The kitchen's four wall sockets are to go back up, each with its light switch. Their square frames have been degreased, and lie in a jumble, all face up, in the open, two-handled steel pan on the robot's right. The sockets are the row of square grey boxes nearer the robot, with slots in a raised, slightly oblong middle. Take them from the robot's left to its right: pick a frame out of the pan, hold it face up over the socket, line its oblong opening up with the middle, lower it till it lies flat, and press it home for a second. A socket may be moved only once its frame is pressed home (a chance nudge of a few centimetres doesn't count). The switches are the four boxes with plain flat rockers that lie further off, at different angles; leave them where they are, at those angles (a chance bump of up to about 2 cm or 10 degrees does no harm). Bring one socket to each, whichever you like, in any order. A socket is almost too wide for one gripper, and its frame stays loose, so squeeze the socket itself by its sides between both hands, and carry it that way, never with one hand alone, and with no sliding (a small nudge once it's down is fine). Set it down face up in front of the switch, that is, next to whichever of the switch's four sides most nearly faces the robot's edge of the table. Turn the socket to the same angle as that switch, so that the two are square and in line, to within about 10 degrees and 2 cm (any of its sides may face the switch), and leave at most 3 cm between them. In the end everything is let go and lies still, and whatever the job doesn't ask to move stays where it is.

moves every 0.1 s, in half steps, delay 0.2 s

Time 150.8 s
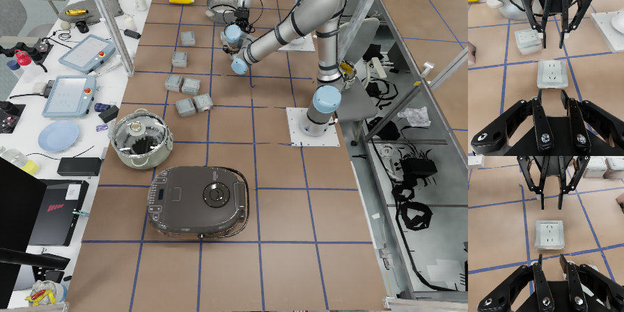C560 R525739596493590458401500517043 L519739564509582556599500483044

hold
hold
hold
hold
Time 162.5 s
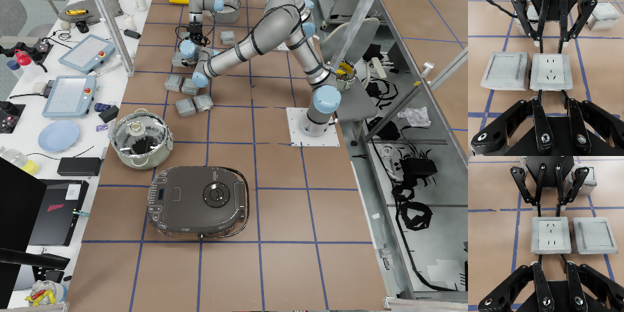C560 R459749574499591458400500503043 L459750549502582556600499498044

R502504495
R502502495
R502502495
R502502495
R502502495
R502504495
R503504501 L500498496
R502502508 L499500489
R503490514 L498488483
R503478519 L498474479
R502454521 L497450477
R501432520 L497428477
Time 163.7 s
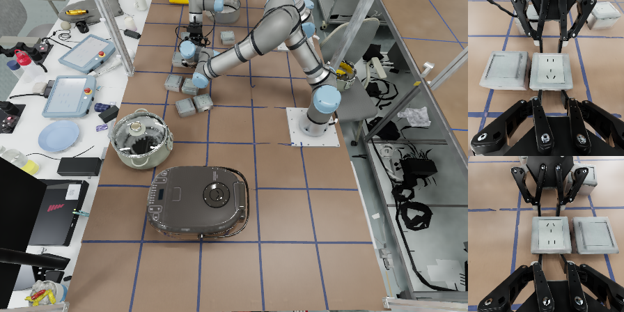C560 R459749574499591458400500503043 L459750548502582557600499497044

R514418533498496501500 L513414500
R527408547 L529406523498496501500
R542408562496494500500 L546406549498494501500
R554412574496492500500 L562408567498492501500
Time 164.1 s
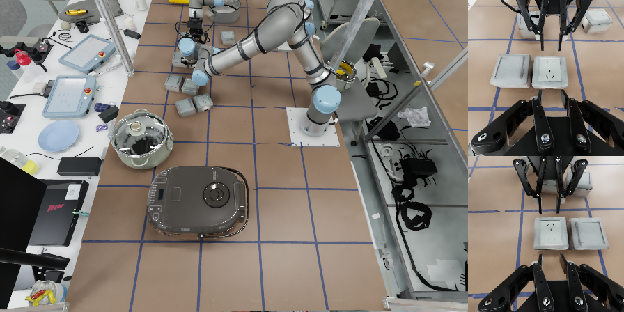C560 R460743577499591458400500503043 L459744546502582557600499497044

R562416581496492500500 L569412577498492501500
R566418584496492500500 L572414583496492502500
R569420586496492500500 L575416585496492502500
R570422588497492499500 L575418585496492500500
